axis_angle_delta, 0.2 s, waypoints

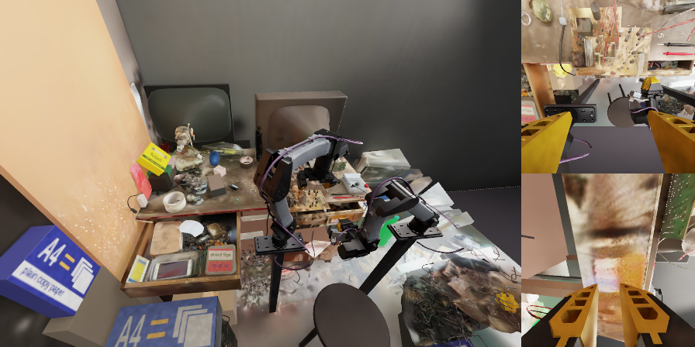R 131 -36 -78, 98 12 -15, 15 0 99, 24. L 128 152 191, 18 1 -98, 1 -100 -1, 93. Camera -441 440 729, 78 -9 -62, -11 -99 0

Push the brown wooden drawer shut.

right position: 2.0 0.0 -0.2; rotation: -0.42 -0.10 -0.90 4.4; gripper: 2.3
left position: 0.0 0.0 0.0; gripper: 9.3
